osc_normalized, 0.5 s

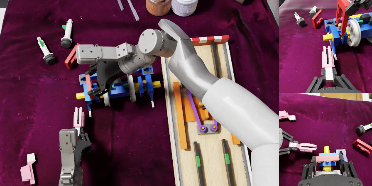R 465 166 159, -15 69 -71, 98 21 0, 50. L 346 204 66, 86 7 -51, 8 -100 0, 14. Camera 126 13 1113, 32 2 -95, 6 -100 0

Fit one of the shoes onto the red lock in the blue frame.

[0.000, 0.000, 0.000, 0.000, 0.000, 0.000, 0.79, 0.050, -0.249, -0.040, -0.009, 0.003, 0.156, 1.00]
